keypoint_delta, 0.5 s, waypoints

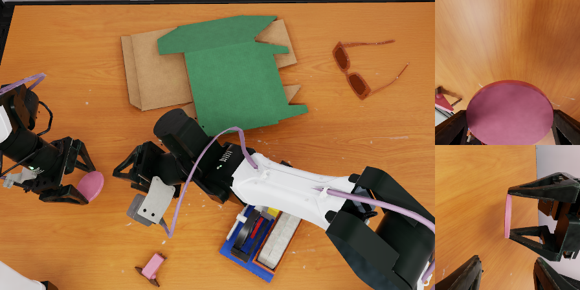R -179 734 252, -85 52 3, -51 -84 17, 44. L -271 780 254, 47 86 -18, 3 19 98, 67. Camera 850, -2 92 40, 100 2 0

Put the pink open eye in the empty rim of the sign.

R495498498495497495494487496 L500493495503497496505498505
